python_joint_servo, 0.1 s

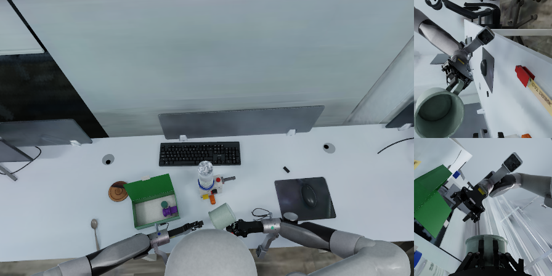R joints 79 72 -129 -109 -82 12 -61, 239 -81 180, -4 100 6, -71 -7 70, 12. L joints -50 74 100 -122 48 -8 21, 269 44 142, 30 -93 -20, -5 19 -98, 30. Camera 55 -5 1252, 50 0 -87, -4 -100 -2
right.servo_j([1.378, 1.260, -2.251, -1.899, -1.430, 0.210, -1.057])
right.gripper.move(0.012)
left.servo_j([-0.878, 1.290, 1.738, -2.135, 0.830, -0.132, 0.363])
left.gripper.move(0.030)

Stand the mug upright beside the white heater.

right.servo_j([1.304, 1.243, -2.271, -1.932, -1.322, 0.247, -1.040])
right.gripper.move(0.000)
